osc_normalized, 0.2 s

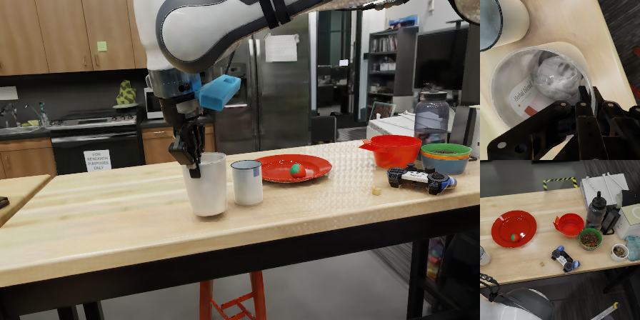R 585 328 119, 10 -16 -98, -64 75 -19, 8. Camera 3 605 314, 80 -53 -27, -57 -82 -7

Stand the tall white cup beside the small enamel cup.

[0.006, -0.004, -0.024, 0.000, 0.000, 0.000, 0.84]
